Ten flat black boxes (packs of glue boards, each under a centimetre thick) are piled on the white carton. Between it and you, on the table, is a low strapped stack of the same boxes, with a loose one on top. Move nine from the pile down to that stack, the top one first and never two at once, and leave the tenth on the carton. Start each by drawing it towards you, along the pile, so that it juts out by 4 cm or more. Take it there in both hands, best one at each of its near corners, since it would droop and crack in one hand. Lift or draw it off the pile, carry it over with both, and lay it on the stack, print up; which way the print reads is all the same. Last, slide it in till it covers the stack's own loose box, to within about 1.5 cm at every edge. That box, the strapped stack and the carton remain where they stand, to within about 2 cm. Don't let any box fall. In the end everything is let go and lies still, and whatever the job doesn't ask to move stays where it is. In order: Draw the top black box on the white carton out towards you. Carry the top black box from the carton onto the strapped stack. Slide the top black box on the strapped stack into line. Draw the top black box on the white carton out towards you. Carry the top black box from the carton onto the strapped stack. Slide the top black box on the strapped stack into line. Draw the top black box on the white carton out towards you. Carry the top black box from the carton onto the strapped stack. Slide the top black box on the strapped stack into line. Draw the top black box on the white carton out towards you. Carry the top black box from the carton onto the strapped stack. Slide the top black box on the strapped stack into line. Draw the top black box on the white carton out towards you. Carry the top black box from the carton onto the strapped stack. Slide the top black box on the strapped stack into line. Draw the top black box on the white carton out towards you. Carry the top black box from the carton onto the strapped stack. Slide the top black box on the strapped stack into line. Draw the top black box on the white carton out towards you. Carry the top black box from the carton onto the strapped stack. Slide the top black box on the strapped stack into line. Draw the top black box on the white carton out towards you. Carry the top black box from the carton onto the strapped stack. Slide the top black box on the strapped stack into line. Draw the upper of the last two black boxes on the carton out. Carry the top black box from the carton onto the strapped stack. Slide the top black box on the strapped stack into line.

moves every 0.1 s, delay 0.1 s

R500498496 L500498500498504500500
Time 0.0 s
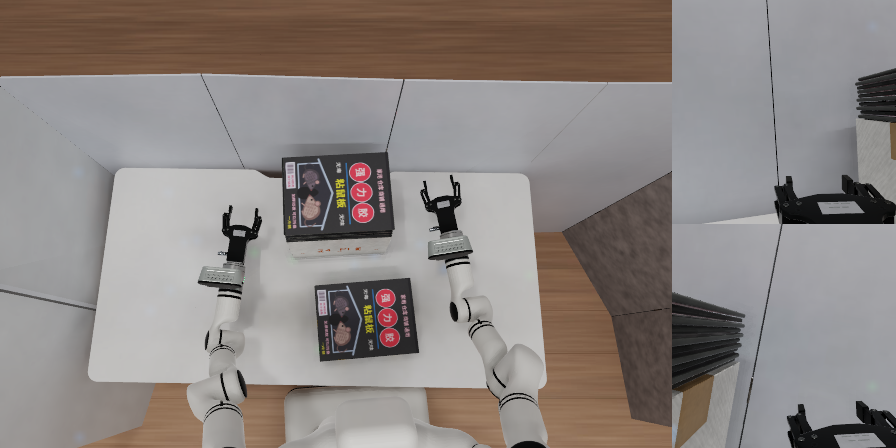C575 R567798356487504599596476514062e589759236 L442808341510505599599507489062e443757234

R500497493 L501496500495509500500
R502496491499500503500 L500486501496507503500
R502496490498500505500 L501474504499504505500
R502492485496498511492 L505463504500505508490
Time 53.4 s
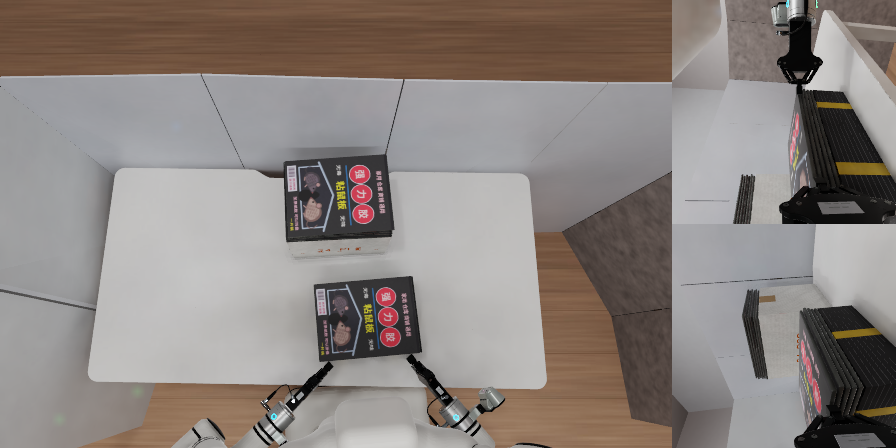C575 R545815249437505577500600493000e603759180 L499816244571505570500600493000e434764207

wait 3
R500493498 L500493498
R500486495 L500486495
R501482497 L499476502
R502481500 L498468510
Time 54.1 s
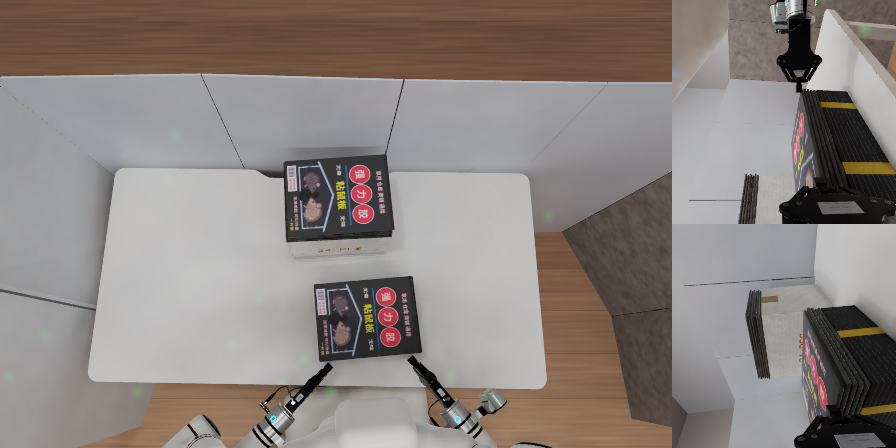C575 R545812248437506578500600492000e606757178 L499812244570505571499600493000e431761210

R502476508501500500514 L497461529500500499514
R503473513501500499507 L497457542500500499506
R503473519501500499510 L498460551500501499506
R503476522500500500505 L500464553
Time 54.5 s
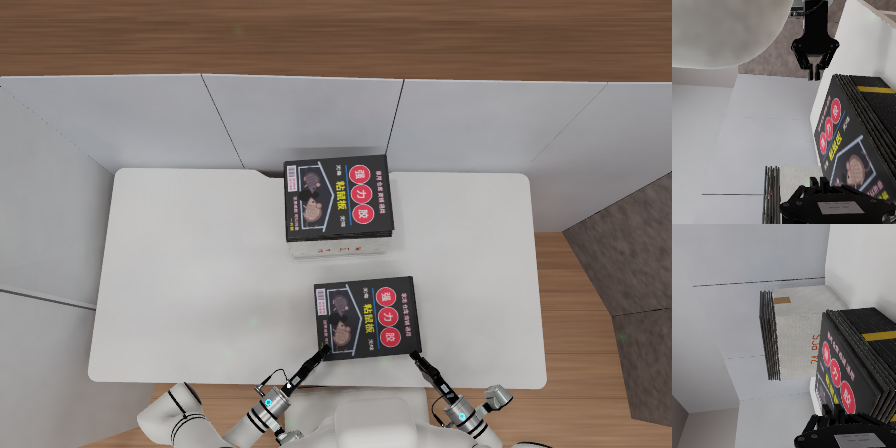C575 R546802253437506578501600493009e614750175 L497794259571505571501600492005e423749229

R501479525501499500514 L500468556498498502511
R500480526501499500510 L501471557496496504509
R499482528502500500510 L502474558494495505509
R499483528502500500505 L502476560492494506505
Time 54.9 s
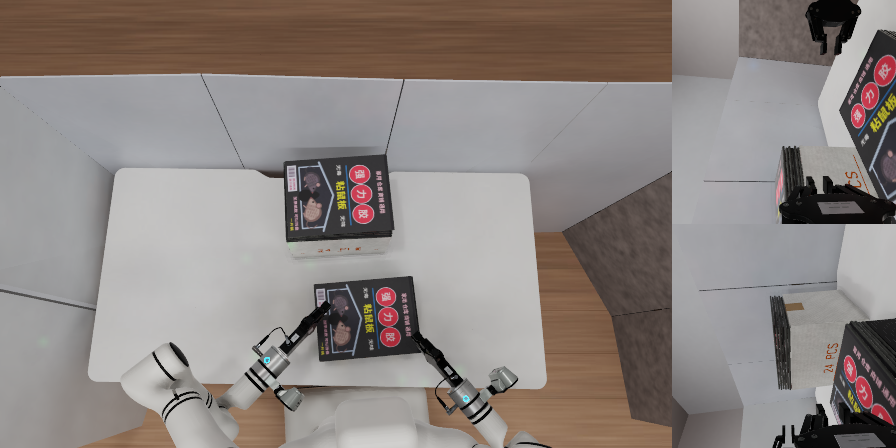C575 R547795262437506578501600493022e619747177 L497784280567511573497599488016e422732244

R498484529 L503479561491493507500
R498485530502499500500 L503481561491492507500
R497487531 L504484561490492507500
R497488531503500500500 L505486562489491508500e533435515
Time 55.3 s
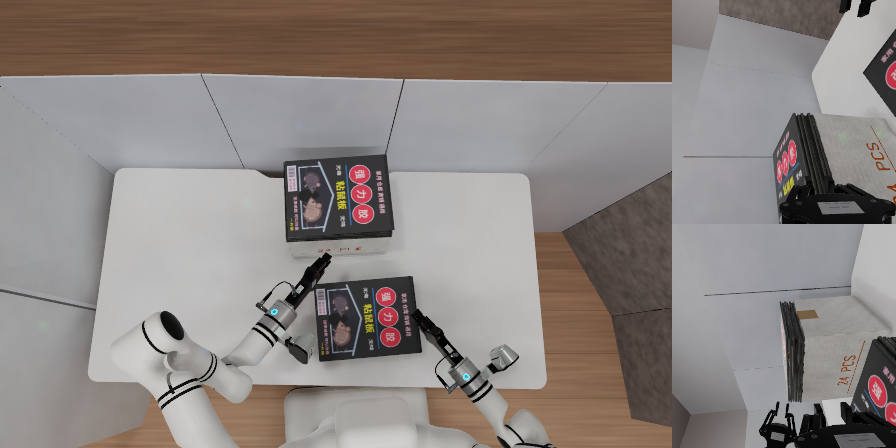C575 R547790274437505578501600494026e621747183 L497777306556528578490596472020e427708256

R496488531 L506488563489491509500e539440510
R495489531 L507489563490492509500
R495489531502499501500 L507492564490492508500
R495490531503499501500e500506528 L507495563490492507500
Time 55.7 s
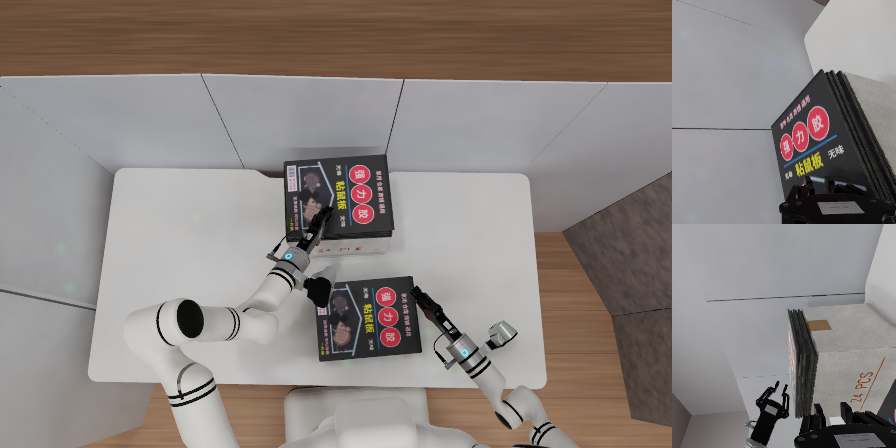C575 R546786287437503578501600496026e622749190 L498774332540548578484588455020e442687260

R495492532 L508500562491493506500
R493493532502500500500 L508503561491493506500e557507506
R494494529 L507506554493495506500e550521507
R494496526 L508505548495498507500
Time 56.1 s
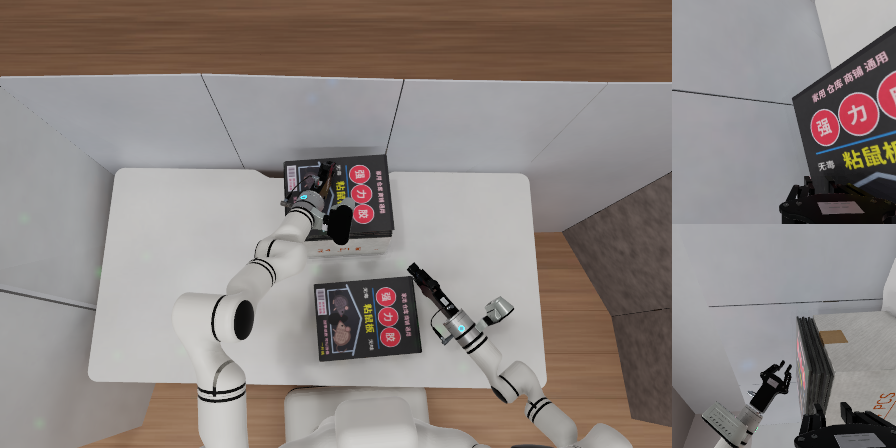C575 R545784299437501578501600499026e621751200 L501774358527561575484579441020e461685262

R495497518 L503508532496498505500
R496497512 L500508518497498502500
R497499506 L499508507
R498499502 L499504501
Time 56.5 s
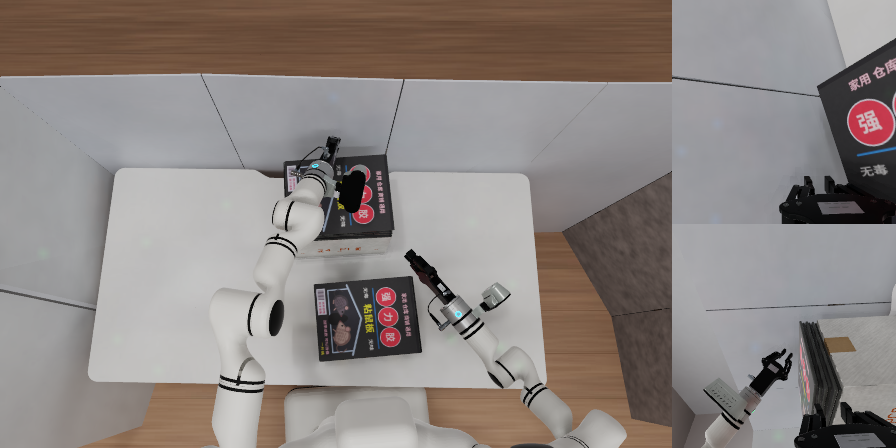C575 R544783306437501578501600499026e620753206 L502775371522565572482576437020e469698264

L499503499
R499499500 L499502499
R499499500
R498498500
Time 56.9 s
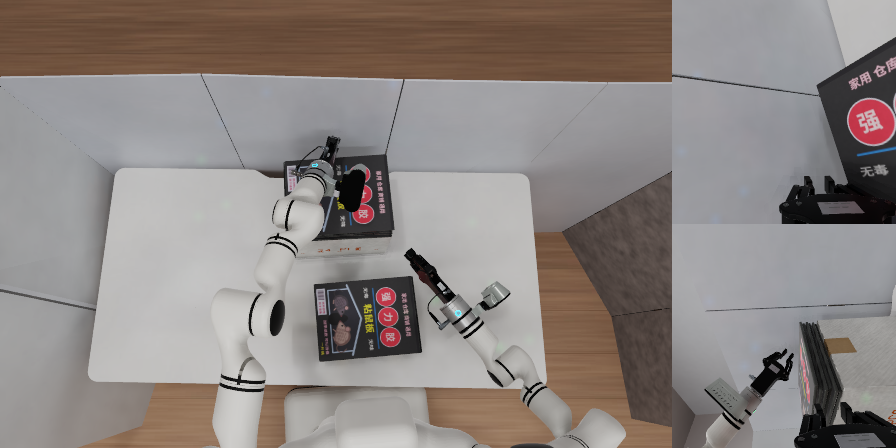C575 R544783306437501578501600499026e620753206 L502776371522566572481575437020e469699264

R498499500
hold
hold
hold
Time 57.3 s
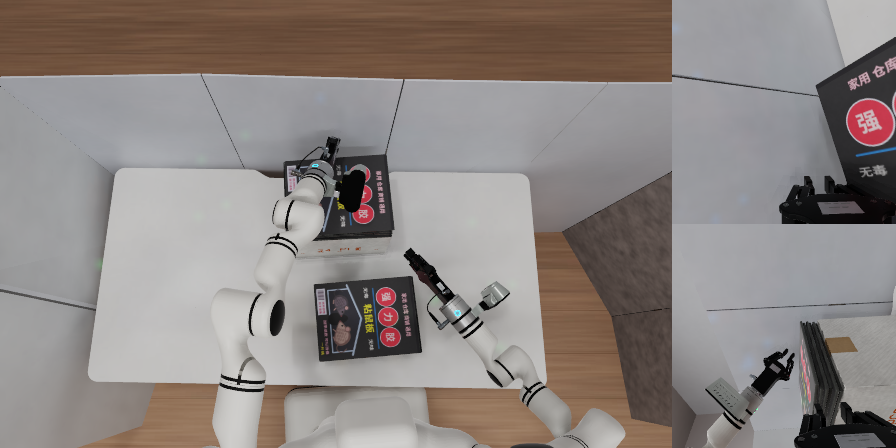C575 R543783306437501578500600499026e620753206 L502776371522566572482575437020e469699264

L499505500
L499511500
L501511498
L502508497
L502503491
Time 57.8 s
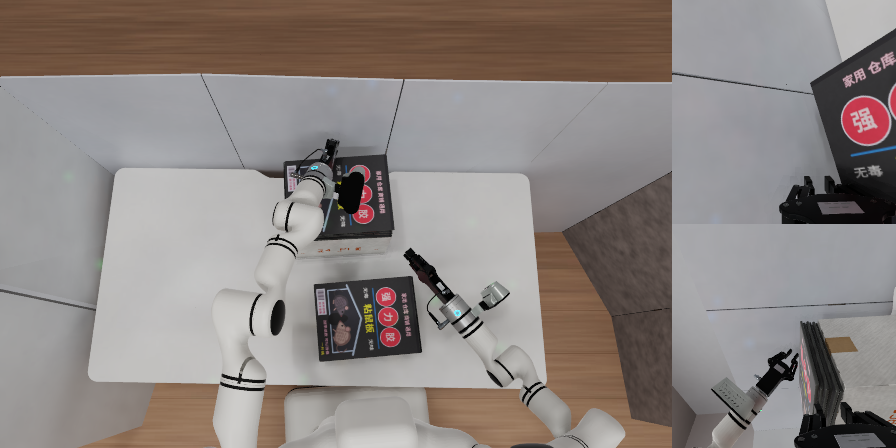C575 R543783306437501578500600499026e620753206 L502779371522566572482575437020e469699264

L502502484e496480498
L503498477e500471496
L504498472501503502500
L503499470
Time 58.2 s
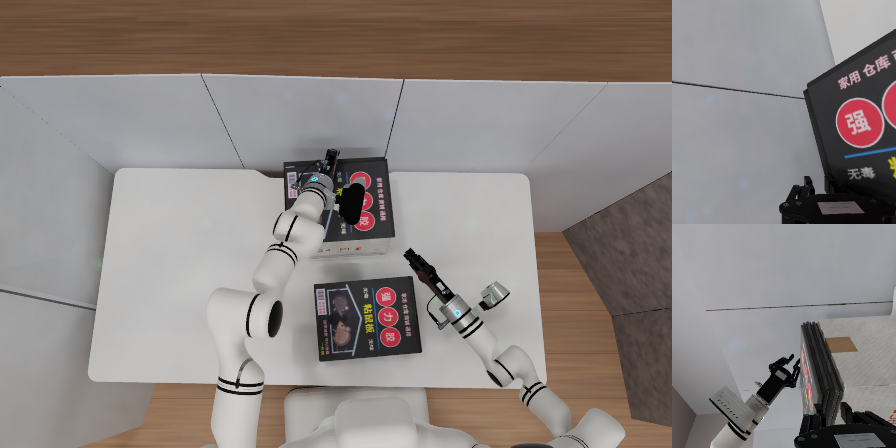C575 R543783306437501578500600499026e620753206 L502780363522566572483575437020e470692263

L503499469
L502491474
L500484481
L490482482501500500506
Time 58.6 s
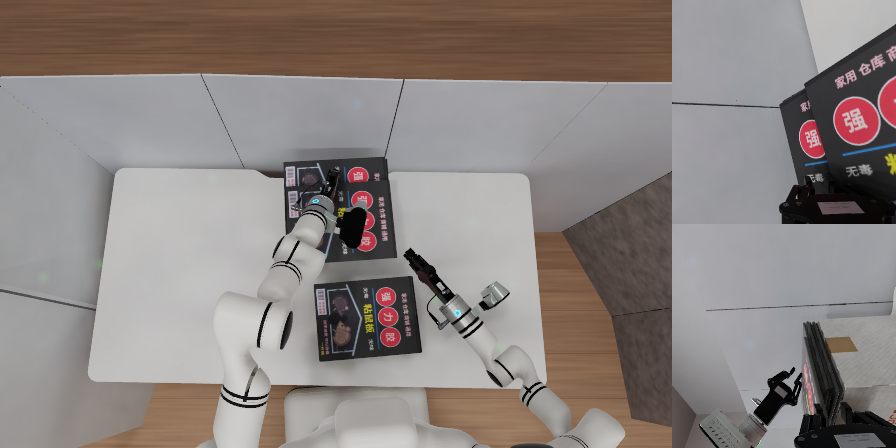C575 R543783306437501578500600499026e620753206 L502777351522566572481575437020e474681258

R500499500 L482487478501500499506e499477489
R499499500 L472491470506505496500e485484495
R498499500 L468490464512511496500
L461497459514511492500
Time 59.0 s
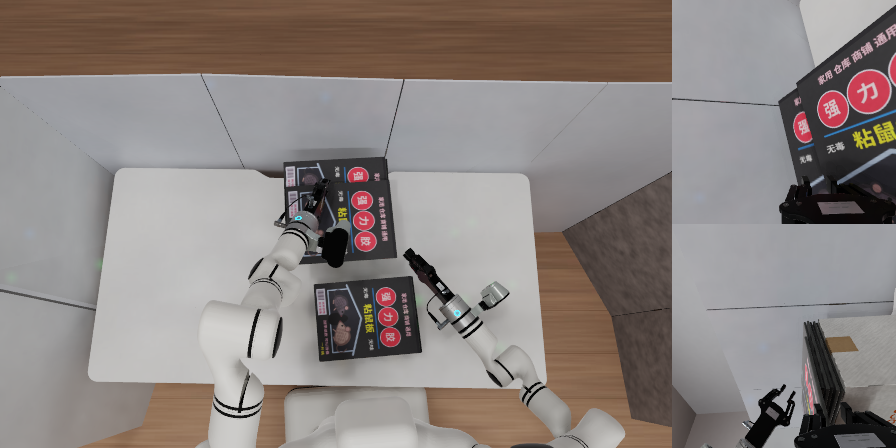C575 R543783306437501578500600499026e620753206 L494773341528560575481580443025e469676256

R499500501 L463499460517513489500
R499500501 L462504457518513487500
R498500501 L462507456519514487500
R498499500 L465513453518514488500
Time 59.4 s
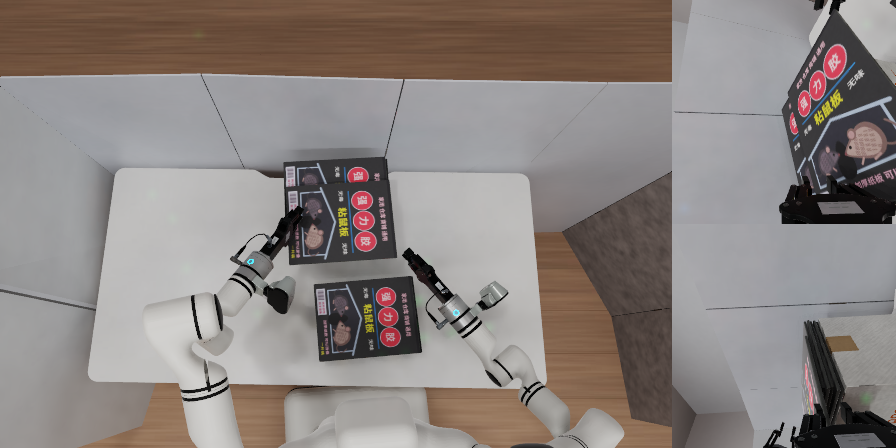C575 R542783306437501578500600499026e619753206 L478771323554528579487596475025e443696260

R498499500 L469518450516513488500
R499499500 L481523454513511490500
R499500501 L491525460511509493500
L500519473506505495500
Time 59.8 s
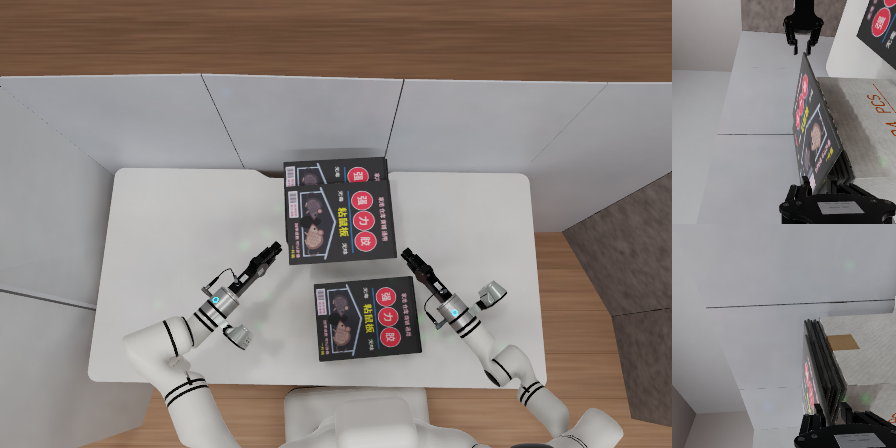C575 R542782306437501578500600499026e619753206 L469778307568506573497600496025e427722254

L503514484503502497500
L503505494
L502502498
hold
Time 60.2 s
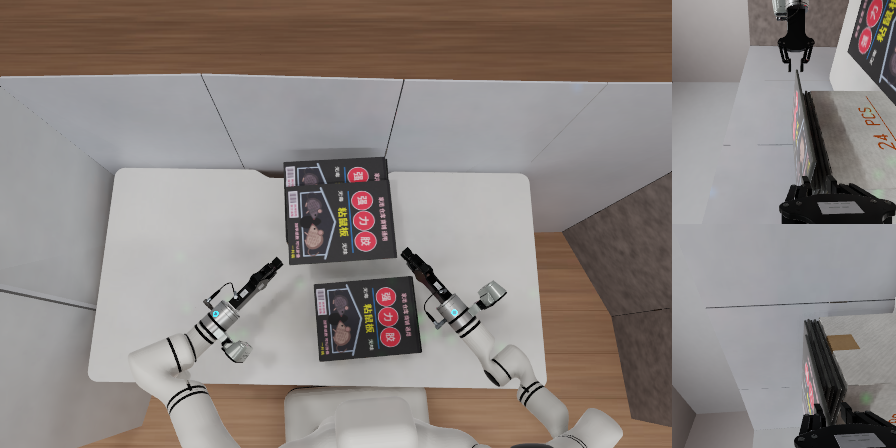C575 R541782307437501578500600499026e619754206 L470782302571500571500600500025e426733248

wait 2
R487499501 L513500503
R475499503 L525500507
R472499503 L528499508500501500500
R475499503 L525499508
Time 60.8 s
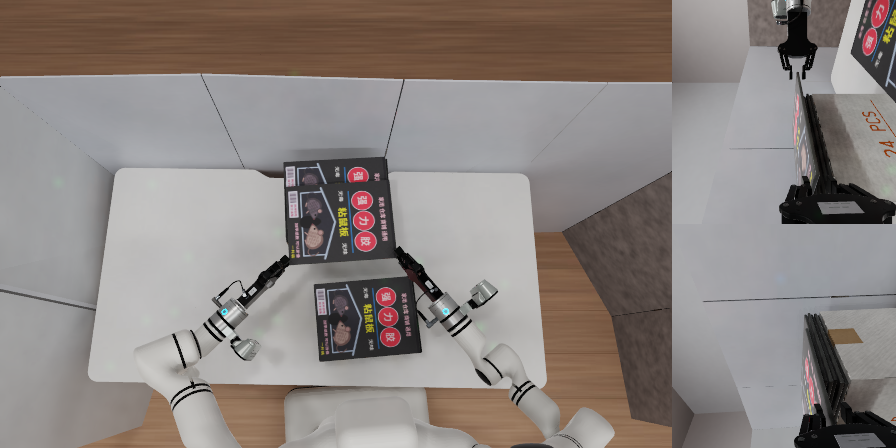C575 R534782308437501578501600499026e615757206 L477782303571500571500600500025e429732250

R485499502501500501490 L515500505500501500490
R493499501501500501490 L507500502499501500490
R498501500500500500478 L502499501500500500478
R499500499500500500483 L500498501500500500483
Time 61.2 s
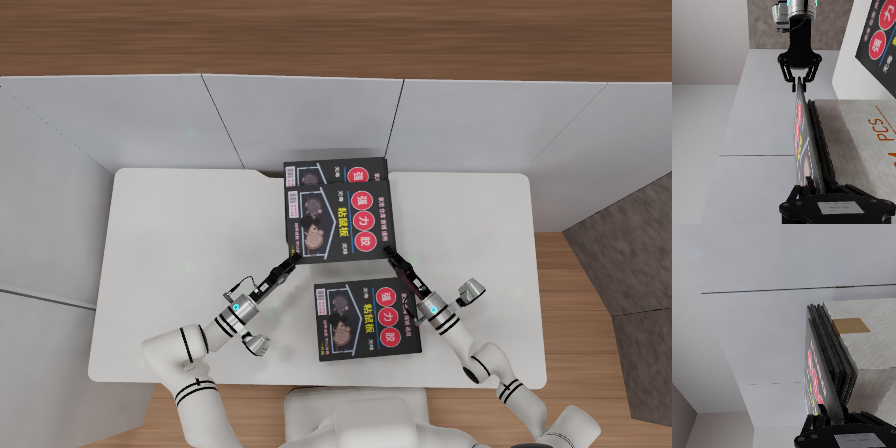C575 R530782308437500578500600500007e611759207 L481782305572500570500600500007e431731252

R500499500500500500494 L500499501500500500494
R500499500500500500494 L500499501500500500494
R500499499500500500494 L500499501500500500494
hold
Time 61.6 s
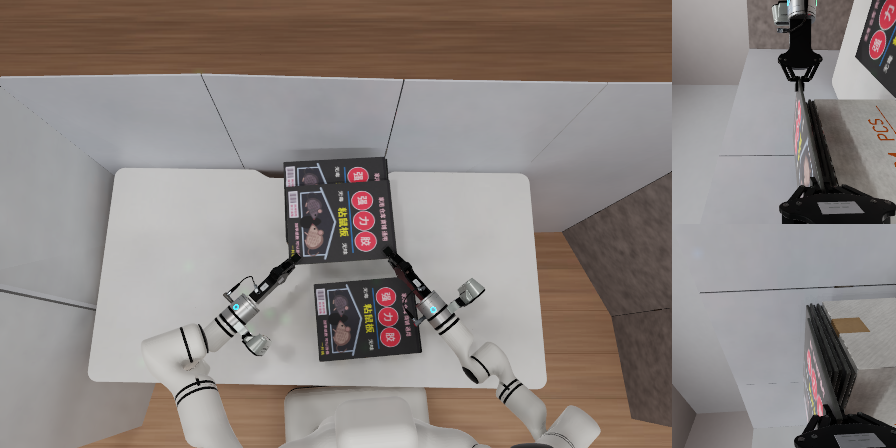C575 R530782308438500578500600500007e611759207 L481782305572500570500600500007e431731252

hold
hold
R500497493 L500497494
R500494486 L500495487
R502493468 L502493469
